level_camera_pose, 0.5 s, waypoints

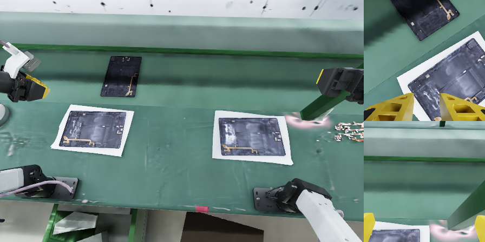R 389 335 269, 6 53 85, 100 -2 -6, 94. L -442 455 324, 38 84 40, 79 -7 -61, 23. Camera 653, -1 91 41, 100 1 0
R597584317506553585600498494094 L389614331538584540579493439023

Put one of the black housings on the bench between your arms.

L404635336527596503517499401022
